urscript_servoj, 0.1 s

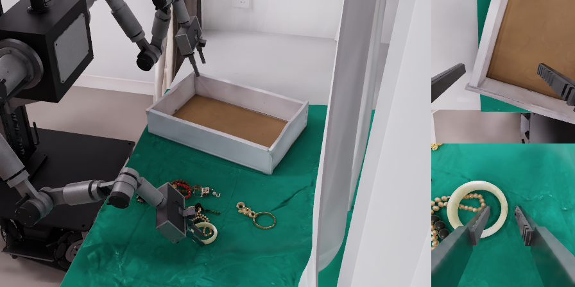R joints 127 -78 -88 -77 22 80 -20, 574 -332 29, 57 17 -80, 28 -96 0, 33. L joints -118 -85 106 -134 -13 142 -25, 393 401 165, 30 0 -95, 1 -100 1, 92. Camera 880 -1479 1275, -18 78 -61, 98 22 0
servoj([2.2213, -1.3570, -1.5315, -1.3352, 0.3892, 1.3956, -0.3510]) # right
rq_move(163) # right
servoj([-2.0605, -1.4859, 1.8424, -2.3447, -0.2221, 2.4866, -0.4436]) # left
rq_move(0) # left

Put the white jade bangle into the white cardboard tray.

servoj([2.2255, -1.3615, -1.5352, -1.3122, 0.3860, 1.3771, -0.3554]) # right
rq_move(169) # right
